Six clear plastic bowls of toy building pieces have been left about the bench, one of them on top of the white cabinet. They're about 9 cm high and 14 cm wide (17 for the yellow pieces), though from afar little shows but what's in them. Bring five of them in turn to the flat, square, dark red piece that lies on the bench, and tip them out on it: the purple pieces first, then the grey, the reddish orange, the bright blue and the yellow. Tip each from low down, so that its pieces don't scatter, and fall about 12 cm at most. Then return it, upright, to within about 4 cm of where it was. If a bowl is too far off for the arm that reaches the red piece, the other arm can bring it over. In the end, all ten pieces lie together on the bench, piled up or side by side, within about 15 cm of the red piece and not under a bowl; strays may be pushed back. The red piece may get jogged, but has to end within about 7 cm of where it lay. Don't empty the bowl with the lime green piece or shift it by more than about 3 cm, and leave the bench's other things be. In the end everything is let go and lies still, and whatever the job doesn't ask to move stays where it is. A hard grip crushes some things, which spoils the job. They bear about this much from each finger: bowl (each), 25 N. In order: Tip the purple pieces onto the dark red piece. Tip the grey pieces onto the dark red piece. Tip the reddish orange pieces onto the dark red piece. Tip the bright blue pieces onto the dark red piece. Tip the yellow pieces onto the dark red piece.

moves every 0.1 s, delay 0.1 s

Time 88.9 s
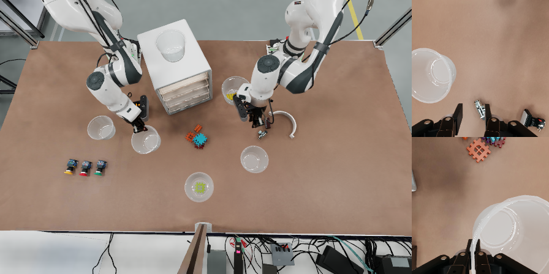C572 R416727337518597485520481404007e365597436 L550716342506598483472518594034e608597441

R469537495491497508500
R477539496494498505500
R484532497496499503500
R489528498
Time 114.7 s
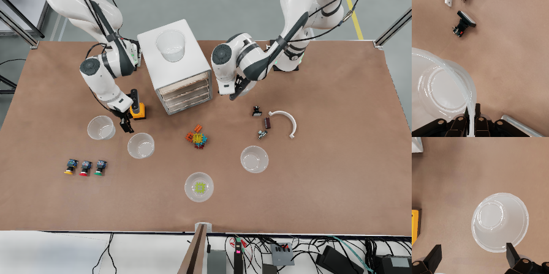C572 R402721340507597477528476407089e365594448 L524721391517596521434527430009e601600436

L493544503500502498500
L494543503
L494537504
L493533503
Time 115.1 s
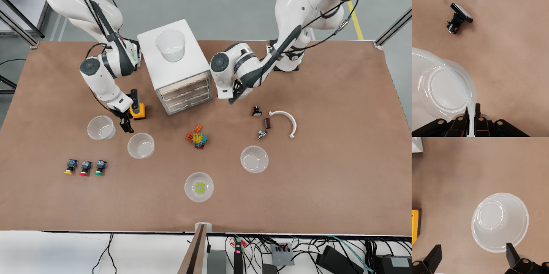C572 R402721340507597477528476407089e365594448 L524732392519596521435528430009e599603430

L493529502
L494526501
L494524501
L494521501
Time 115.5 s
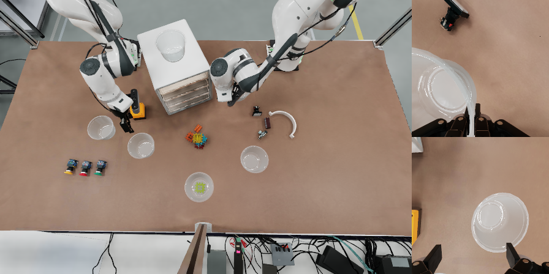C572 R402721340507597477528476407089e365594448 L524738393519596522435529430009e597606427

L494520502500501499500
L494519502
L494519502
L493519501
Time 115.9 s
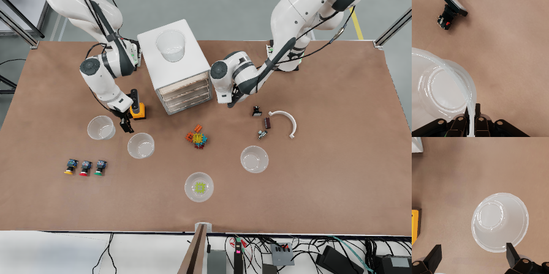C572 R402721340507597477528476407089e365594448 L524741393519596522435529430009e597607425

L493517501
L493514501
L493512501
L493510501
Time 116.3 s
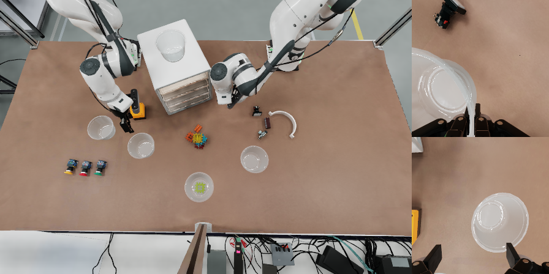C572 R402721340507597477528476407089e365594448 L524743393519596522435529430009e596608424

L493509501
L494506500
L496503499
L498500498
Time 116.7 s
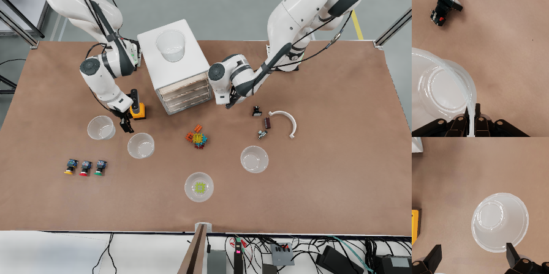C572 R402721340507597477528476407089e365594448 L522746394520596522434529431009e595609422

L500498498
L501498499
L502498500
L502498501
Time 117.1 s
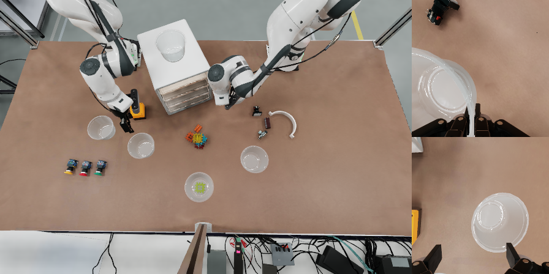C572 R402721340507597477528476407089e365594448 L522746393519596522434529430009e595610422

L502498501
L502498501
L502498501
L502498501
L502498501
L502498501500500499526
L502497500500500499526
L499486498499500499524
L495474495499500500511
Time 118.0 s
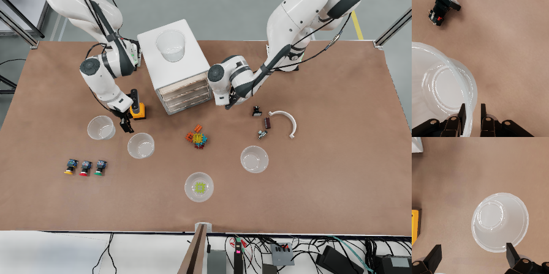C572 R402721340507597477528476407089e365594448 L522746393520595522435530431029e595610422

L494456491
L494441489
L510435492499500503540
L525434496498500506540
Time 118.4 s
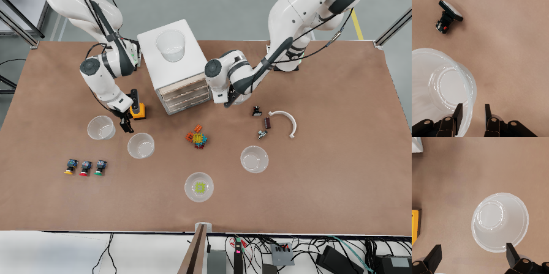C572 R402721340507597477528476407089e365594448 L521737390522596520435529430034e595608424

L540449501498500507540
L551463505497500507540
L556476509496500506527
L541488510497500505515
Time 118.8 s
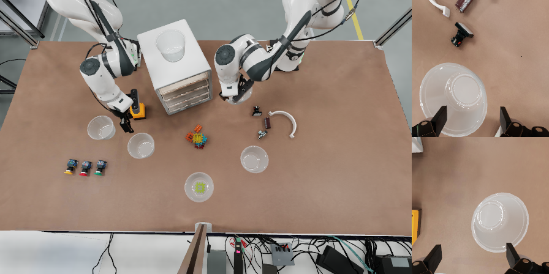C572 R402721340507597477528476407089e365594448 L529719387518597517433524430081e602599440

L537494508496500506500
L532497507496500506500
L530498505497499507500
L528497503497499507500
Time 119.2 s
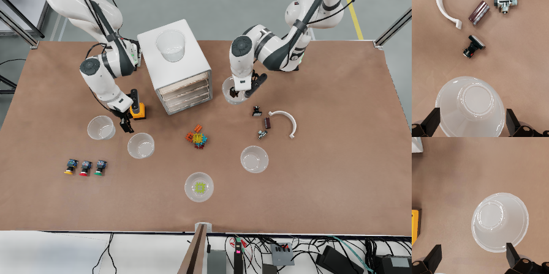C572 R402721340506597477528476407089e365594448 L541716389516598514433521429089e606594454

L522497502497499507500
L518497502497500506500
L515498502497500506500
L512499502498500506500
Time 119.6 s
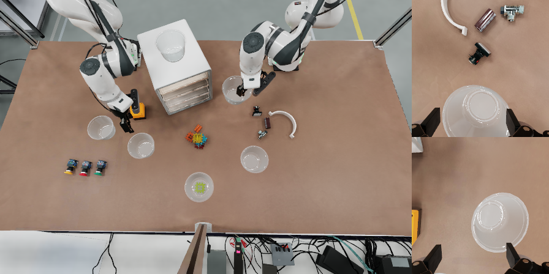C572 R402721340506597477528476407089e365594448 L547715389514598511432518429089e607593462

L511500501498500506500
L510500501498500506500
L510500501498500506500
L509500501499499506500
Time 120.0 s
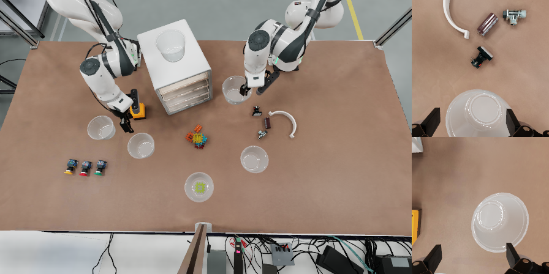C572 R402721340506597477528476407089e365594448 L551714389513599510432516429089e608593466

L506500501499499505500
L503500501499500505500
L501501501499500505500
L500501501499500505500
